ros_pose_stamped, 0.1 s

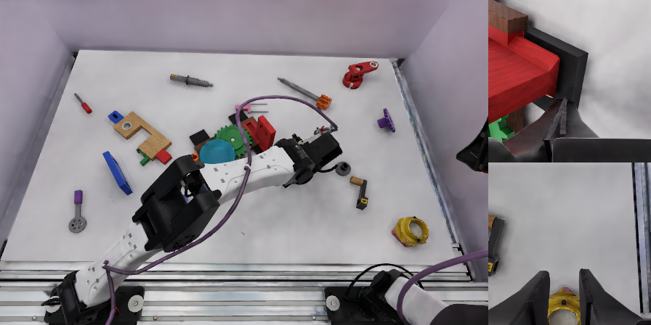R 258 -451 248, 71 -5 -70, -7 -100 1, 18. L 369 -96 26, 71 6 -70, -56 -55 -61, 0. Camera -2 3 704, 46 -3 -89, 0 -100 3
right_pose: {position: {x: 0.2578, y: -0.4505, z: 0.2476}, orientation: {x: 0.922, y: -0.031, z: 0.385, w: 0.016}}
right_gripper: {position: 0.0184}
left_pose: {position: {x: 0.3692, y: -0.0956, z: 0.0265}, orientation: {x: -0.819, y: 0.426, z: -0.325, w: 0.204}}
left_gripper: {position: 0.0000}

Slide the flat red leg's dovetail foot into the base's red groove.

right_pose: {position: {x: 0.2576, y: -0.4503, z: 0.2476}, orientation: {x: 0.923, y: -0.031, z: 0.384, w: 0.015}}
right_gripper: {position: 0.0190}
left_pose: {position: {x: 0.3720, y: -0.1125, z: 0.0413}, orientation: {x: -0.815, y: 0.425, z: -0.348, w: 0.185}}
